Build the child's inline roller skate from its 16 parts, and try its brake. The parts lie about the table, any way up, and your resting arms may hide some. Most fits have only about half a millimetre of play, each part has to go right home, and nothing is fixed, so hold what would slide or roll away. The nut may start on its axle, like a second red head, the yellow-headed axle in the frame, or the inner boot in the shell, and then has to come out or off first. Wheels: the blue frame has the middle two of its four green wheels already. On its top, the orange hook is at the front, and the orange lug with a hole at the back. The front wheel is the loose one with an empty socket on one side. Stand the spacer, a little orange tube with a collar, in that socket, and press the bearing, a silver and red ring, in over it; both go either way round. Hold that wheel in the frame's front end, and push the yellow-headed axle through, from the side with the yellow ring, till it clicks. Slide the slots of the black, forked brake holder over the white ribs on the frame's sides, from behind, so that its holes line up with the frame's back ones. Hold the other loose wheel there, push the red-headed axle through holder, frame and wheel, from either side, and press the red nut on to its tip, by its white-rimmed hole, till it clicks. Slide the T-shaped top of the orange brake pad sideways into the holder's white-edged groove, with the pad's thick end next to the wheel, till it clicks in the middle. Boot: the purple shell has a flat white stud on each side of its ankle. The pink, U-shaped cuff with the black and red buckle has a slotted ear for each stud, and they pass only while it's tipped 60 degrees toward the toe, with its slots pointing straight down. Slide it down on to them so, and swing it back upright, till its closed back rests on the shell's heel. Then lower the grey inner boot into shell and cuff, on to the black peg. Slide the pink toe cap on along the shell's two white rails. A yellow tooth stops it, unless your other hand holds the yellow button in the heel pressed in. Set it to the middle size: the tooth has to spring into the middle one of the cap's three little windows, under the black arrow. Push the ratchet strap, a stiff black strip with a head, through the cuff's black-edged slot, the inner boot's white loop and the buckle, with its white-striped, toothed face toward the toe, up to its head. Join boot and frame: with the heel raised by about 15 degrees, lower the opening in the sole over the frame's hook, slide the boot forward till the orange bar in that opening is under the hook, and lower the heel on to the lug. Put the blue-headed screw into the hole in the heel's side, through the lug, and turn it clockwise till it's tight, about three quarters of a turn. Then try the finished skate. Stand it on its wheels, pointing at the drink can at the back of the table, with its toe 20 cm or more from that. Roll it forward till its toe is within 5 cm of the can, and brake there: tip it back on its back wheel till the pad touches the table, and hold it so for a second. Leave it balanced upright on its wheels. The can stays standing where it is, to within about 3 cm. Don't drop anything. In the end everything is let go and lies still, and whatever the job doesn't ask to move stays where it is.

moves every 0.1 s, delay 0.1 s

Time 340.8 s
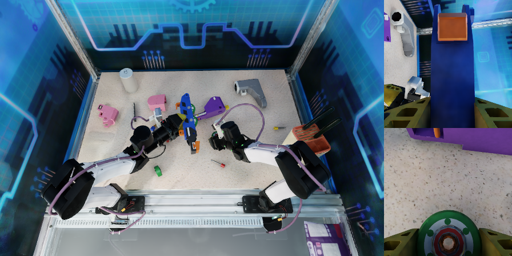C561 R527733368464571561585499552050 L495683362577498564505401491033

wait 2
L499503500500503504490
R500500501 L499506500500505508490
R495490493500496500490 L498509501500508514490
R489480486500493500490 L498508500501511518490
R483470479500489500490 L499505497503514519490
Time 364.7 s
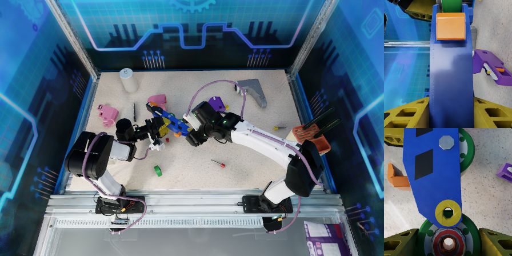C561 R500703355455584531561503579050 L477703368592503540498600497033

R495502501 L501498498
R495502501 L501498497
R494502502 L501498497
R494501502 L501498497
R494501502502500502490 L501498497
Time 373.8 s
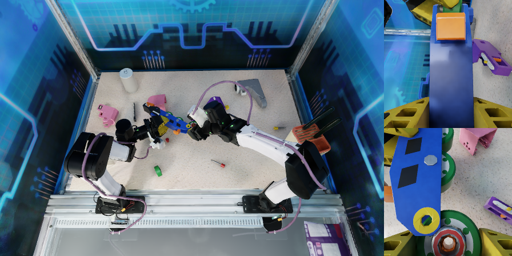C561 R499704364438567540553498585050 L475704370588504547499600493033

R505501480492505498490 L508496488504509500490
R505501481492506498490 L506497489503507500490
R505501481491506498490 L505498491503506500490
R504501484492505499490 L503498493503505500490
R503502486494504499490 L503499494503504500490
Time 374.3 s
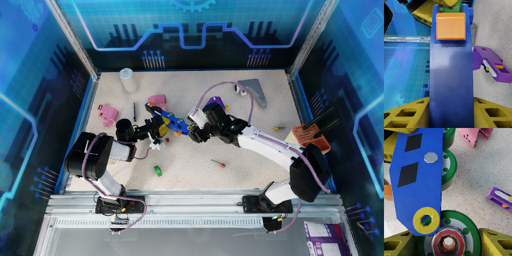C561 R501703361441571540556500583050 L476703369591503542499600495033

R502502488495503500490 L502499495502504500490
R502503489495503500490 L502500496501503501490
R502503489495503500490 L502501496
R502503490495503500490 L501501496
R504503488496502500490 L501501496
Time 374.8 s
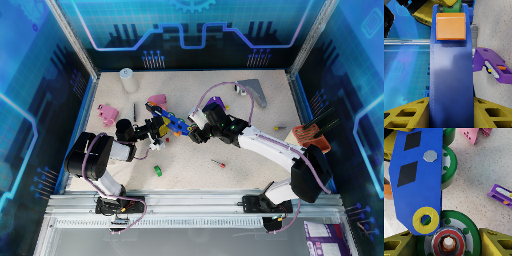C561 R501703360442571539557501582050 L477703368591502541498600497033

R507502485496502500490 L501501497
R509502483496502500490 L501501497
R511503481496502500490 L501502497
R513506481496502500490 L500505498
R514509481496503499490 L498508500497500500490
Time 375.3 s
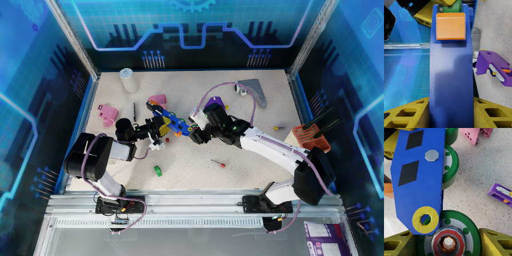C561 R502702358441571539557501582050 L478701367592501538499600500033

R515509481495503499490 L497509502496498500490
R515510481495503499490 L496508504496497501490
R517510481496503498490 L495510506496495501490
R518510481496503498490 L494510508495494501490
R518510483496503497490 L493510509495493501490
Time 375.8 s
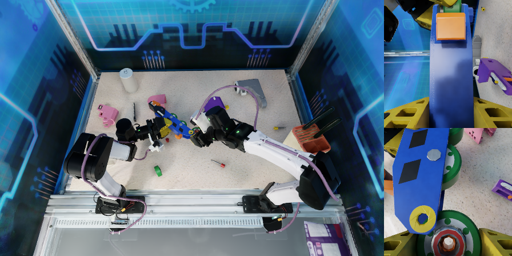C561 R503701355440570539556503583050 L479700364595500532499600502033

R518510483496503497490 L493510512495492501490
R518510481496502497490 L492510512495491501490
R518510481496502497490 L493510512495492501490
R517510483496502497490 L494510510495493501490
R515510485496502497490 L495509509496494501490
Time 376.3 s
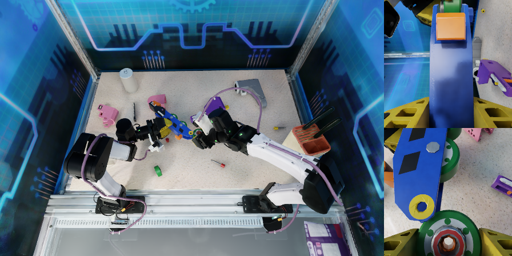C561 R505701353440570539557503582050 L479700365594500533499600502033

R514510485496502497490 L496509507496495501490
R513509486496502497490 L497509505496497501490
R513508486496502497490 L498507502497498500490
R511506488497502497490 L499504500
R507504492498501498490
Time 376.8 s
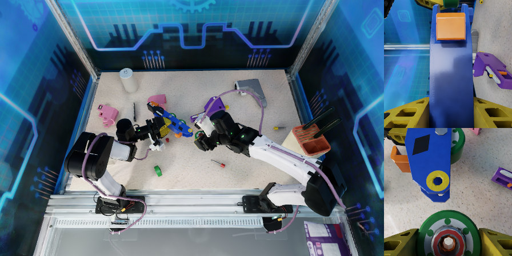C561 R507703351442571539558503581050 L478702367592502538498600498033

R504504496 L501497499
R500503498 L501497499
R499501499 L501497499
L501497499
L501497499
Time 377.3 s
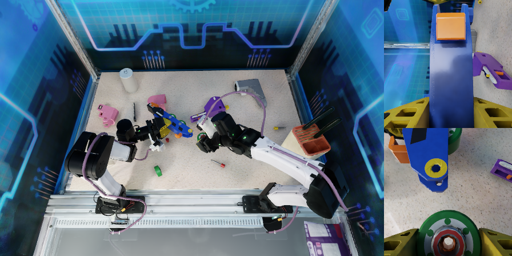C561 R509704350443573538559504581050 L478703367592503538499600496033

L500497499
L500497499
L500498500
hold
hold
hold
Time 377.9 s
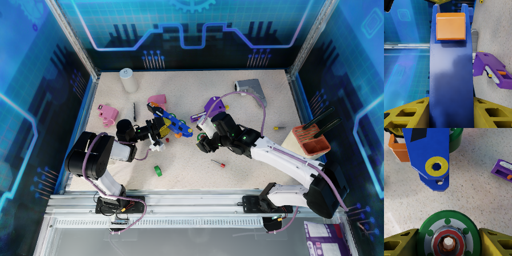C561 R509704350443573538559504581050 L478702367592502538499600498033

hold
R498508497500497501490
R497517494501494501490
R496523493502491503490
R493520494504489505490
R489514497506488507490
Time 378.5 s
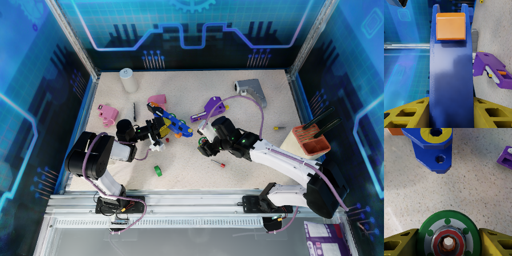C561 R511711348444575535557503582050 L478702367592502538499600498033

R487509499507488509490
R487507500507489509490
R488508501507489508490
R490503503505492506490
R492499504504494505490
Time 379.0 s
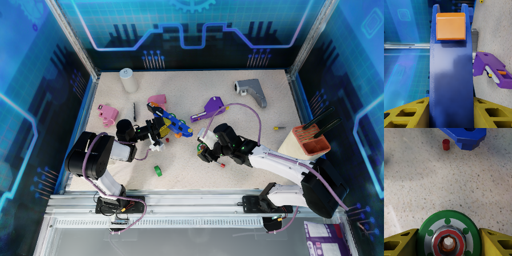C561 R509718345437571532547502588050 L478702367592502538499600498033

R493495505503496505490
R495496504502497504490
R492498506502496504490
R489499508502495504490
R486500510502495503490
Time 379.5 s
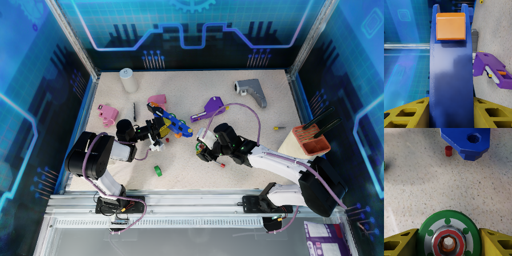C561 R507718346434568532544501590050 L478702367592502538499600498033

R484497511503495504490
R483492512504495505490
R481486514504495506490
R481483516504496506490
R480481517504496505490
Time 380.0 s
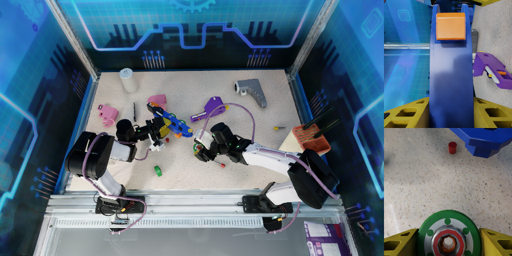C561 R504721348433568528540502592050 L478702367592502538499600498033

R481483516504497505490
R482485515504497504490
R483487514503497504490
R482486514503497504490
R485485512503497504490
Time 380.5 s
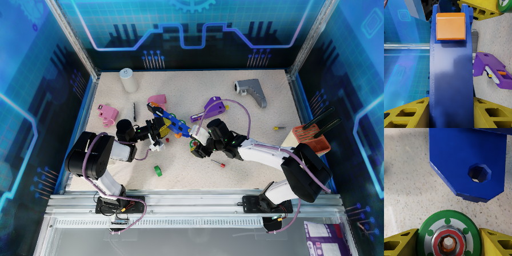C561 R500720351432568528539501592050 L478702367592502538499600498033

R485486511503497504490
R485486511503497504490
R485488511502497504490
R487488509502497504490
R489488507502497504490
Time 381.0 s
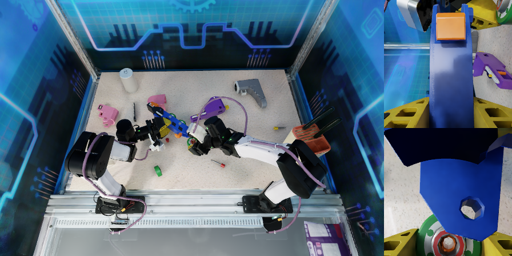C561 R498720353431567527537501593050 L478702367592502538499600498033

R491487507502498503490
R491486507501498502490
R491486507500498500490
R493488505
R496493503497498497490
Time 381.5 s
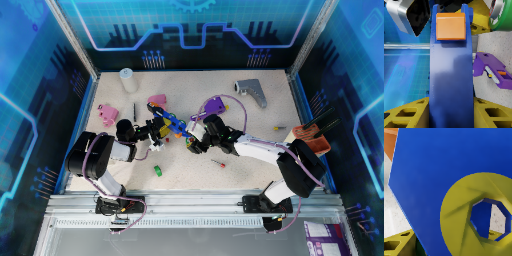C561 R496717354430566528537500593050 L478702367592502538499600498033

R498496501496498496490
R498496501496498496490
R498496501496499496490
R498497501497499497490
R498498501497499498490
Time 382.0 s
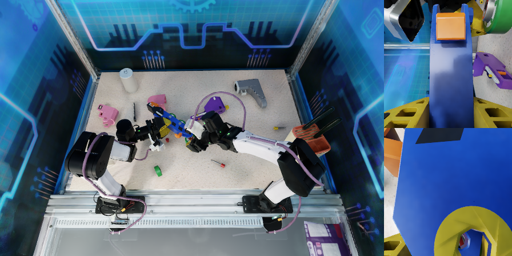C561 R496716354432569525536501593050 L478702367592502538499600498033

R498498502
R498497502
R497496503
R497496502
R498498500
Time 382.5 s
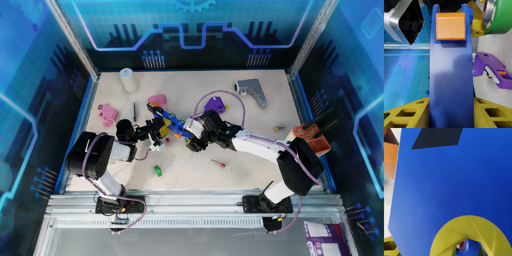C561 R496715355433571524536502593050 L478702367592502538499600498033

hold
hold
hold
hold
hold
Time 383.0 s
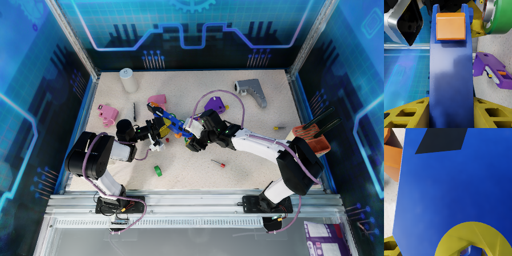C561 R495715354433571523535503594050 L478702367592502538499600498033

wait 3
R500500499499500499490
R500498501
R501497502
R502499501
R503501500
R503501499
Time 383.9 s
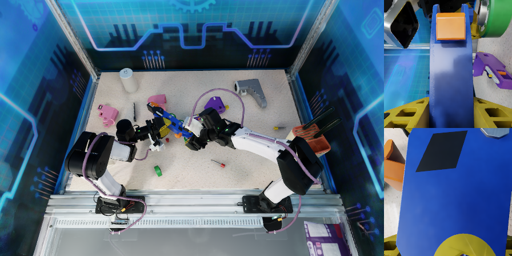C561 R495714355433571523535503594050 L478702367592502538499600498033

R502499499
R501497500
R501496500
R501494501
R501493501501500500490
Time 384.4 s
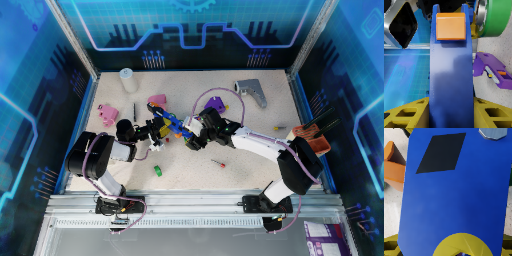C561 R495713355434571522535503594050 L478702367592502538499600498033

R500491502502499500490
R500490503503499499490
R500490503502499500490
R500489503
R499490504502502504490
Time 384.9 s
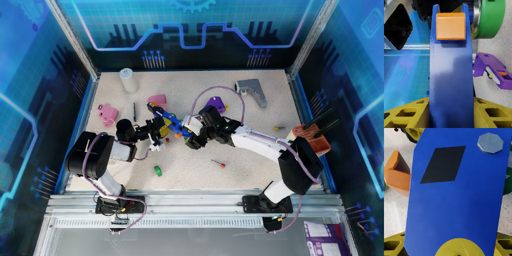C561 R495712355434572522533502594050 L478702367593502538499600498033

R498490504502503506490
R498491504503502506490
R498491504503501506490
R498491503504500504490
R498491504505498502490
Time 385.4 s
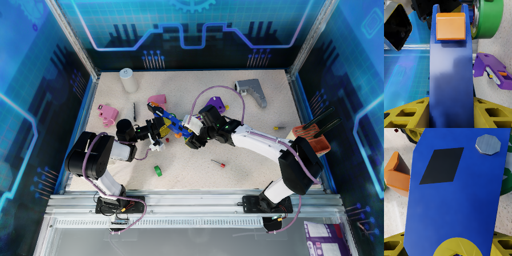C561 R495711355434572521534503594050 L478702367593501538499600498033

R499491504505500501490
R499491504505501499490
R499490504505502500490
R499490505504504501490
R499490506504504503490
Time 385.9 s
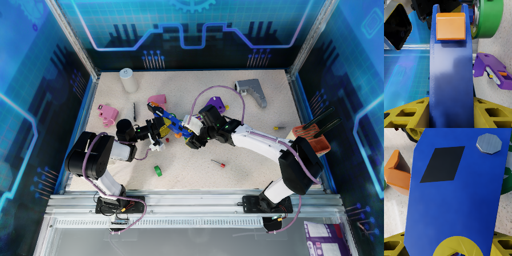C561 R495711355435572522533502594050 L478702367593501538499600498033

R499489506504503506490
R498489505503501507490
R498489504502499508490
R497489503502500506490
R497489503503501504490
R497490503504502503490
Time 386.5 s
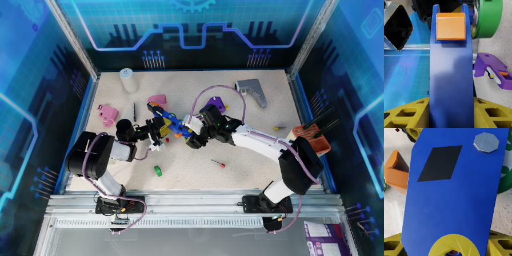C561 R495711355434572521533503594050 L478702367593501538499600498033

R497489503505502503490 L500502499
R497489504505502503490
R499489505505502503490
R499490505505502503490
R499490505505502502490
R499490505504502502490
R498490504504502503490 L500502499
R498490503503501503490 L500502498
R498490503503501503490 L500501499
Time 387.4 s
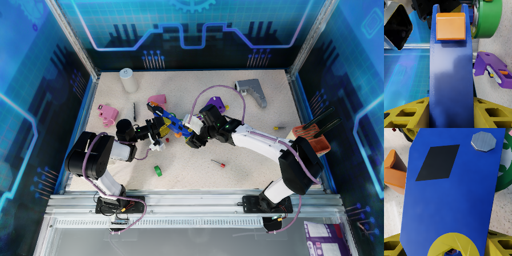C561 R496711356434572522534502594050 L478702367592501538499600498033

R498490502503500503490 L500502499
R498491502503500503490 L500502499
R498492502502500502490 L500502498
R497492502 L500503499
R497493502 L500503499
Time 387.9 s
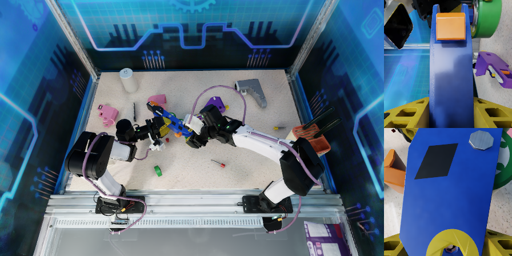C561 R496710356434571524535501594050 L478701367592500538500600500033

R497493502 L500503499
R497493502 L500503499
R497493502 L500503499
R497494502 L500503499
R497494502 L500503499
R497494502 L500503499
R497494502 L500503499
R498494502 L500503499
R498495502 L500503499
R497494502 L500503499
R498495502 L500503499
R498495502 L500503499
R498495502 L500503499
R498495502 L500503499
R498496502 L500503499
R498496502 L500504499
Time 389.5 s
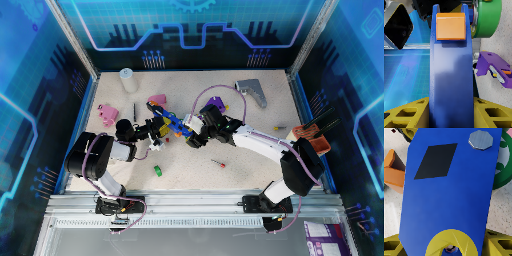C561 R496710356434572524535501594050 L478701367592500538500600500033

R498496502 L500504499
R498496502 L500504499
R498496502 L500504499
R498496502 L501504499
R498497501 L501504499
R497497501 L501504499
R497497501 L500504499
R498497502 L500504499
R498497502 L501504499
R498497501 L501504499
R498498501 L501504499
R499502498500499500490 L501504499
R500507495499499499490 L501504499
R500509495 L501504499
R501511495 L501505499
R501511495 L501504499
R501511495 L501504499
R501511495 L501504499
R501511495 L501504499
R506511492 L501505499
R510511488 L501505499
R515511485 L502504499
R520511482498500497490 L502503500
R523511482497500496490 L500503502
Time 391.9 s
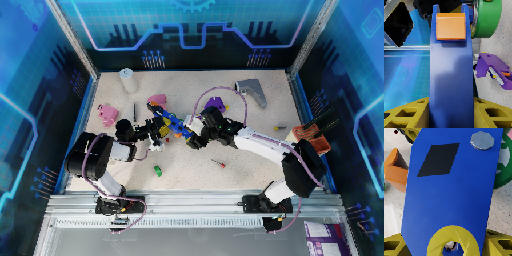C561 R496710355433570525534500594050 L478701366593500537500600500033

R524511482497500496490 L498503503
R524509482497500496490 L497503505499497501490
R525507480496499496490 L497503507499497501490
R526505481496499496490 L496503508499496501490
R527504480496499495490 L496505509499495501490
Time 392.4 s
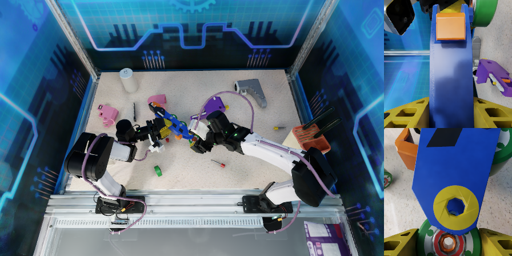C561 R501709350432569525534499594050 L479700364594500533500600499033

R525500482496499496490 L496504510499495501490
R521494485496499496490 L495505510500494501490
R516492488496499496490 L496503509500495501490
R517517486488500488490 L499486507506498498490
R519544485481501481490 L500474508511499497490
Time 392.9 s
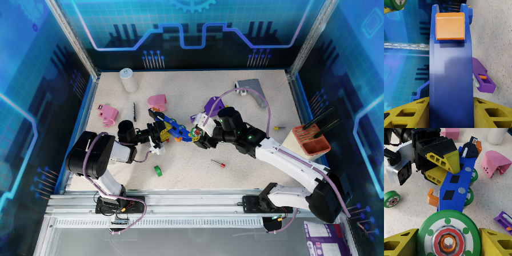C561 R502689350422553534534490594050 L478709365593509537496599488033

R521554484478501478490 L501473507511500496490
R522560483477501477490 L501474506511500496490
R522567482476501477490 L501475505511500496490
R523574481475501476490 L501478503509500497490
R523576481475501476490 L500483501507500498490
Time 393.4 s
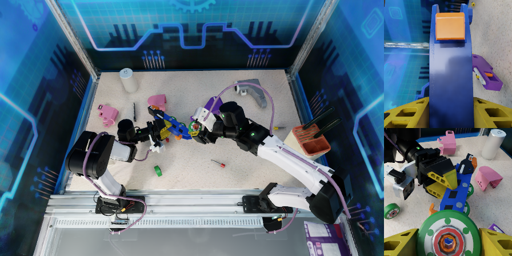C561 R501682351421550535534488593050 L478706366592506538497600492033

R523575482476501476490 L500487500505500498490
R523574482476501476490 L500493500503500499490
R523571482477501477490
R523561481479501480490
R521549481483501483490
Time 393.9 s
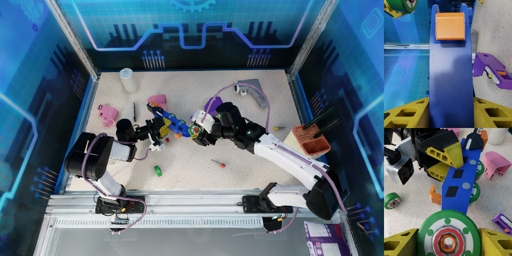C561 R502690351425558531533493594050 L478702367593502538499600498033

R519539481486501486490
R516531483488501488490
R514524486490501490490
R511518489492501492490
R509513492494501494490
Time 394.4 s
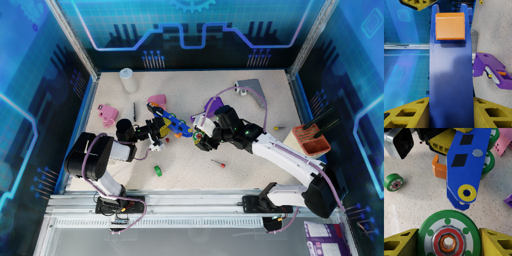C561 R505698348431568525533499594050 L478702367593502538499600498033

R506509494496500496490
R504506496497500497490
R502503498
hold
hold
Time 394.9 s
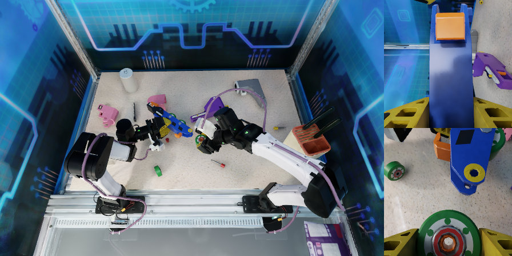C561 R507701346435572522534501594050 L478702367593502538499600498033

R499497501
R498497501
R498497501
R499497501
R499497501
R499497501
R499497501
R499497501
R499497501
